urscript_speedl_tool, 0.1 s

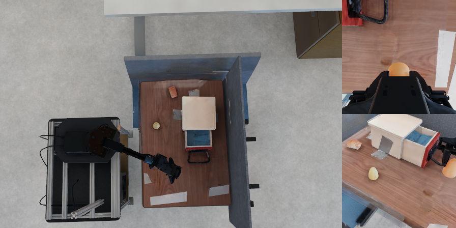R -3 1353 -21, 1 100 -2, 8 -2 -100, 28. Camera 1475, 0 99 16, 100 0 0

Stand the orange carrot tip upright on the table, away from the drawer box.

speedl(in_tool([-0.026, 0.048, 0.166, 0.01, 0.04, -0.05]), a=5)
rq_move(255)
